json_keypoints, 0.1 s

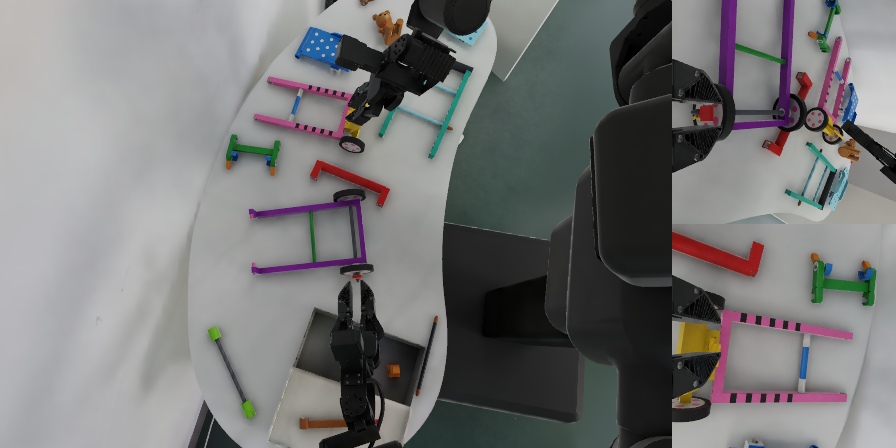R 390 -304 98, 44 3 -90, 6 -100 0, 28. L 307 69 88, 17 -86 -49, -94 -29 19, 21. Camera 329 160 963, 5 -23 -97, -98 -21 0
{"right": {"points": [337.6, -307.4, 206.2, 388.7, -280.6, 98.4, 391.3, -328.1, 98.3]}, "left": {"points": [287.2, 171.9, 146.9, 287.8, 63.1, 92.2, 326.7, 75.1, 84.4]}}

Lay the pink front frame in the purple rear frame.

{"right": {"points": [353.1, -335.6, 199.0, 404.7, -310.9, 90.7, 404.7, -359.2, 90.5]}, "left": {"points": [287.0, 171.7, 146.9, 288.0, 63.0, 92.1, 326.0, 74.8, 84.4]}}
